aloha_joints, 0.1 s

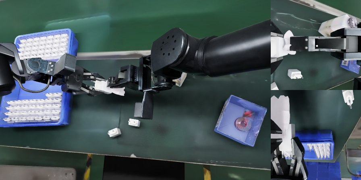R joints 82 -140 -41 -111 25 -12 -15, 340 1 183, 1 87 -50, 0 50 87, 9. L joints -67 58 -91 -126 49 37 -25, 333 47 175, 0 -66 -75, -100 0 1, 36. Camera 160 -194 715, 28 20 -94, 5 -98 -19
[-1.174, 1.005, -1.583, -2.201, 0.861, 0.650, -0.430, 0.34, 1.427, -2.436, -0.717, -1.940, 0.436, -0.202, -0.266, 0.09]

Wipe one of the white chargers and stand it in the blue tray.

[-1.174, 1.006, -1.581, -2.201, 0.857, 0.643, -0.428, 0.00, 1.426, -2.413, -0.701, -1.997, 0.453, -0.175, -0.250, 0.00]
